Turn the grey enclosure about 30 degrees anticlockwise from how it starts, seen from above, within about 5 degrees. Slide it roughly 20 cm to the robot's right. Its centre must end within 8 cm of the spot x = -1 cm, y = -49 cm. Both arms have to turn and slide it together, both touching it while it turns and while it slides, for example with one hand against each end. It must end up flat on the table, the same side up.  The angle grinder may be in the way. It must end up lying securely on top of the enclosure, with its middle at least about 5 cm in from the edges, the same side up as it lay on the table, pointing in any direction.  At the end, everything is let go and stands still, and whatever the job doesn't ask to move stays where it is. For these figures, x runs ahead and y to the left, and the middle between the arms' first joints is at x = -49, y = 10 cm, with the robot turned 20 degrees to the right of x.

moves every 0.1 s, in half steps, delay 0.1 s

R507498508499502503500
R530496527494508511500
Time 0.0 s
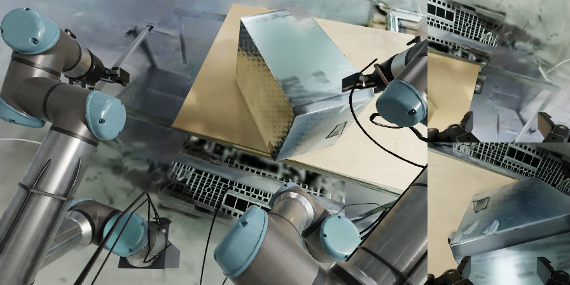C560 R601632370500588548400498503088 L421631378501587549400499503088

R564496554487516522500
R603500586479526534500
R639512617472536543500
R667532641466544550500
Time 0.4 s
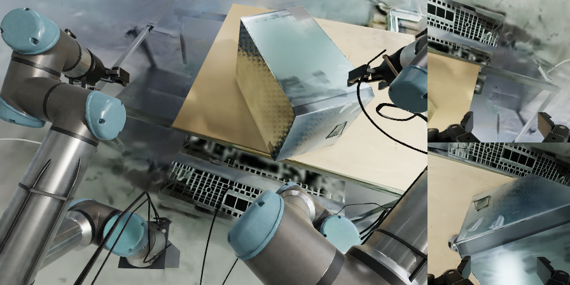C560 R608631375496590544401491509088 L421631378501587549400499503088

R682556652461546554500
R683576647462546551500
R663586631464540546500
R628578602473532534500
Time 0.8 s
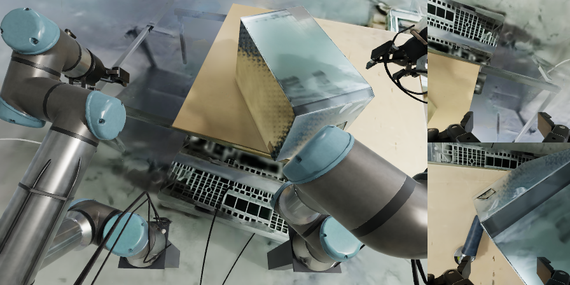C560 R626635390485593534407475527088 L421631378501587549400499503088

R587558567481522523500
R550536540488512513500
R527520519494506507500
R513510510
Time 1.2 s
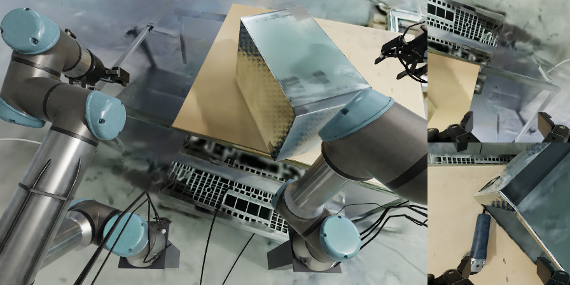C560 R640644402475593526415466541088 L421631378501587549400499503088

R506504504
R503502503
hold
hold
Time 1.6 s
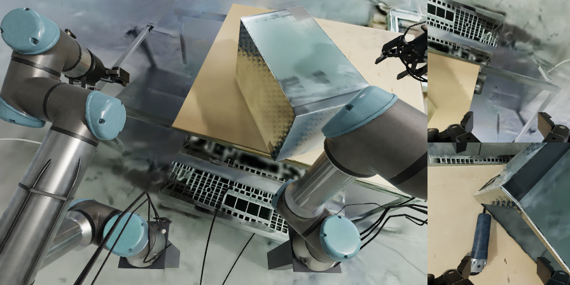C560 R641644403475593525416466542088 L421631378501587549400499503088

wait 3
R514528514498502501500
R544598551498504505500
R576696595495510509500
R569684587495508509500
R576750606494510511500
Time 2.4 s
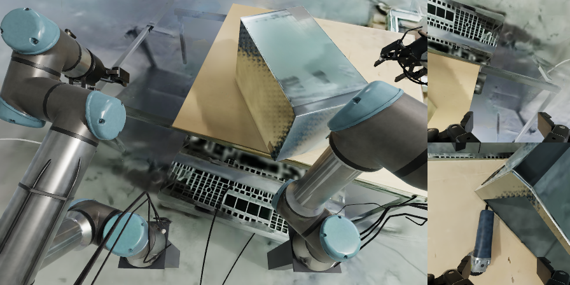C560 R646654408474593525418465544088 L421631378501587549400499503088

R552694576495508509500
R548726578493508509500
R536702563495508509500
R523654547496506506500
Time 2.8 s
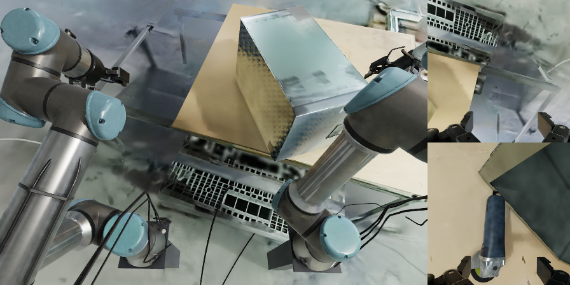C560 R654680419471593523421463548088 L421631378501587549400499503088

R512604530
R504558516
R499530509
R497516503
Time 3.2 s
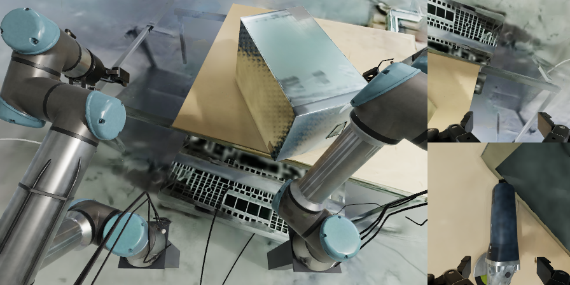C560 R657694423470593523422462551088 L421631378501587549400499503088

R497508503
R496504501
hold
hold
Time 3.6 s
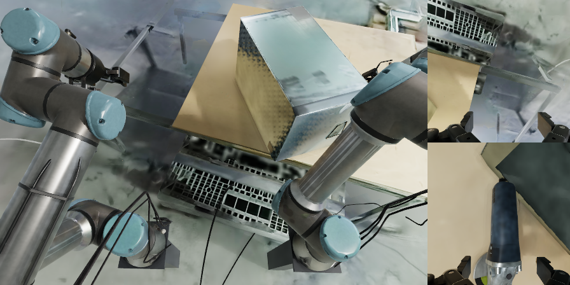C560 R657696423470593523423462551088 L421631378501587549400499503088

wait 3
R500502500
R498504501
R497506503
R497508503
R498510505
R497512503
R497510503
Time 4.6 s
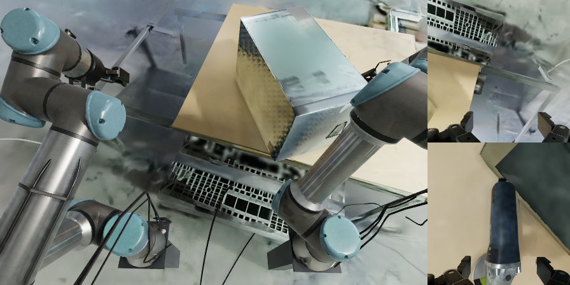C560 R656697424469593523423462551088 L421631378501587549400499503088

R497510503
R497510503
R497510503
R497510503
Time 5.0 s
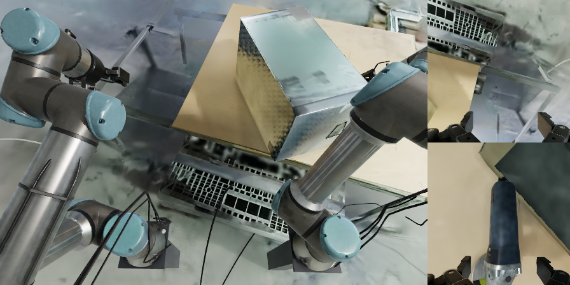C560 R656698424469593523423462551088 L421631378501587549400499503088

R497510503500498500500
R497508503
R497508503
R497508503
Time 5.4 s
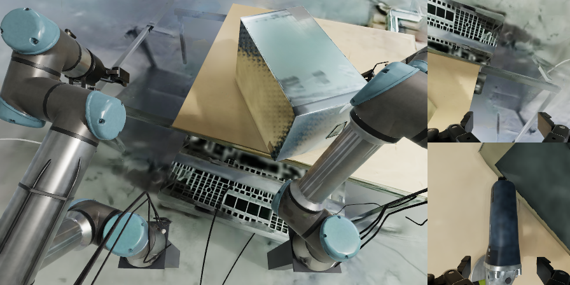C560 R655699424469592522422462550088 L421631378501587549400499503088

R497508503
R499508503
R499506503
R501504502
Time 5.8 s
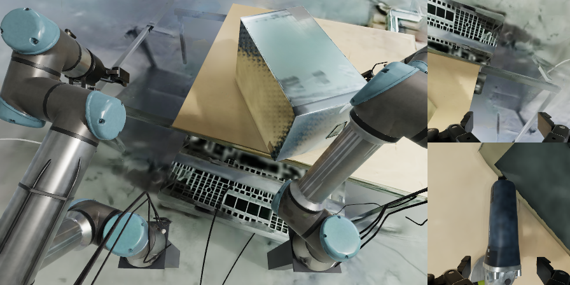C560 R655700425469592522422462550088 L421631378501587549400499503088

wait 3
R496512500
R488520498500502500500
R484530498
R480538497
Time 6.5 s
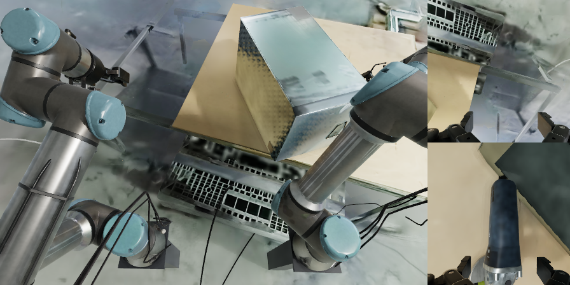C560 R654701425469593522422462550088 L421631378501587549400499503088

R478540500
R480542504
R483542507
R484544508
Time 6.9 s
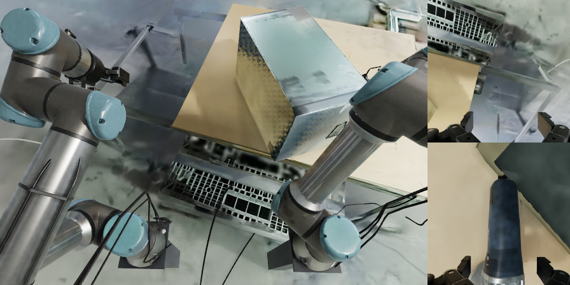C560 R652706425469593523423462551088 L421631378501587549400499503088

R488534507
R488536507
R486536508
R488536507
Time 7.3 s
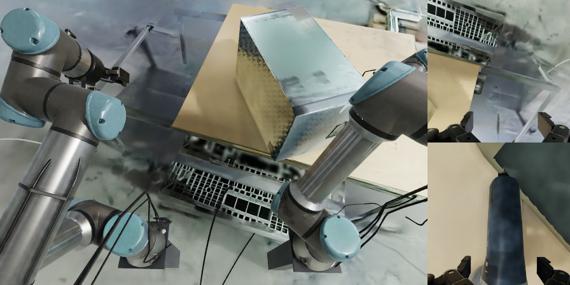C560 R651710426469593523423462551088 L421631378501587549400499503088

R486538508
R487540510
R486538508
R487536510
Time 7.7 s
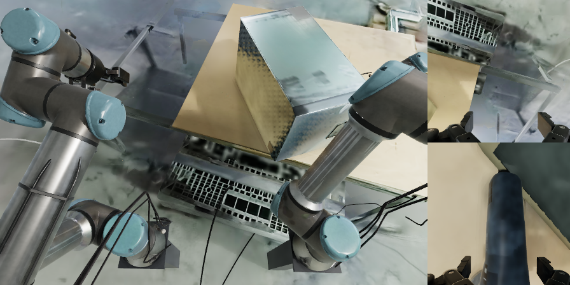C560 R649715427469593523423462551088 L421631378501587549400499503088

R488534507
R490530506
R491526506
R491524506
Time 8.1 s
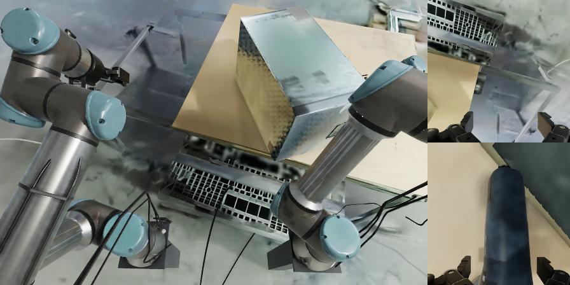C560 R648719428469593523423462551088 L421631378501587549400499503088

R493518503500500500460
R494512502500500500460
R496506501500500500460
hold
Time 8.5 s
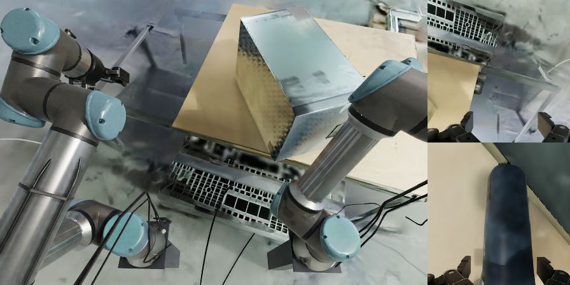C560 R647721429470593523423462551084 L421631378501587549400499503088

R500502500500500500460
R501502497497500499460
R501502497497500499460
R501502497497500499460
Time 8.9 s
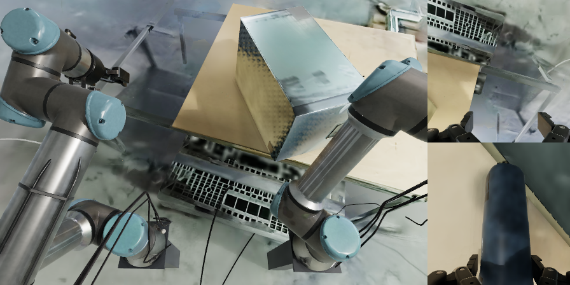C560 R646721429469592523423462550072 L421631378501587549400499503088

hold
R501502497
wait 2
R501494497
R501486497
R501474497
R501462497
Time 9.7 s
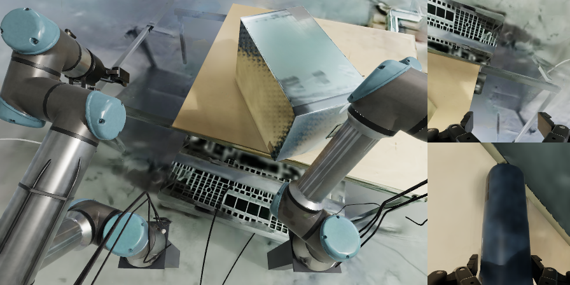C560 R646721429470593522422462551071 L421631378501587549400499503088

R502452499
R503446503
R503456503502500499460
R500500500500500500460
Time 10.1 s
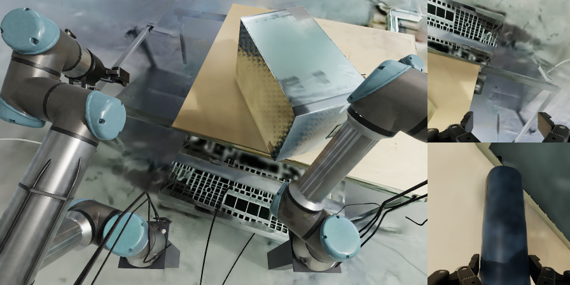C560 R646719428469593521423463551068 L421631378501587549400499503088

R500500500500500500460
R501500502502500499460
hold
hold
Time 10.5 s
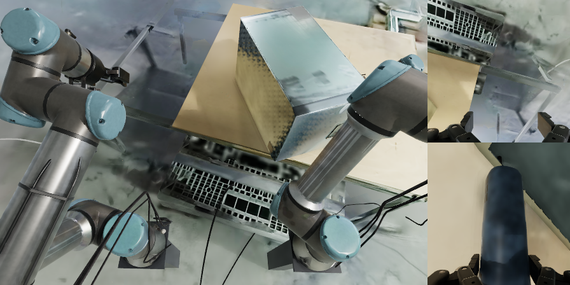C560 R646719428469593521423463551068 L421631378501587549400499503088

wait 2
R504498505
R507498508
R508498510
R511498511
R511498513
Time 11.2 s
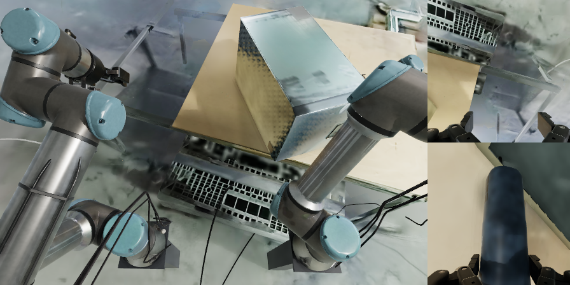C560 R646719428469593521423462551068 L421631378501587549400499503088

R500500500
hold
R499500498
R499498496
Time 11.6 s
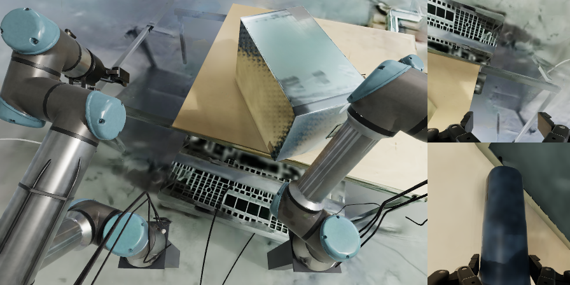C560 R646719428469593521423462551068 L421631378501587549400499503088

R499496496
R491496488
R491496488
R494496490
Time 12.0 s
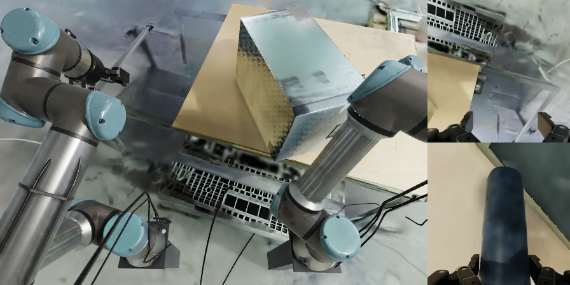C560 R646719428469593521423462551068 L421631378501587549400499503088

R495496493
R498496494
R499496496
R499496496
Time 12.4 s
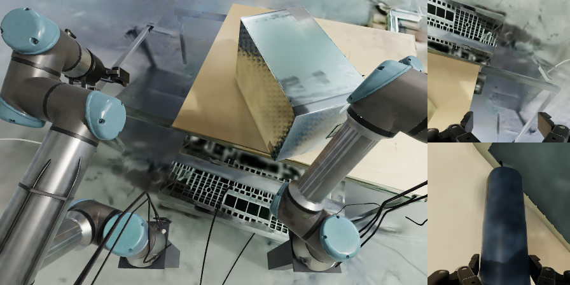C560 R645719427469593521423462551068 L421631378501587549400499503088

R499496498
R501496497498500501520
R501496497498500501520
R501496497498500501520
R502496499500500500520
